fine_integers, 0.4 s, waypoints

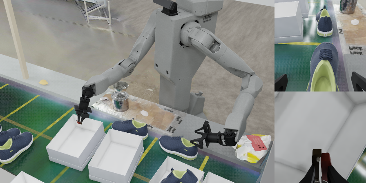R 774 11 153, 36 5 -93, 90 -30 33, 16. L 264 498 141, 47 -82 -32, -87 -50 0, 89. Camera 1258 1398 1351, -45 -69 -56, -84 55 0
77365,1060,15267,23480,17425,4828,1642,26412,49806,14127,18786,-10795,13411,8929

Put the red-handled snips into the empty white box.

78672,1644,7810,24438,16867,4215,22,26394,49810,14130,18777,-10789,13418,9000
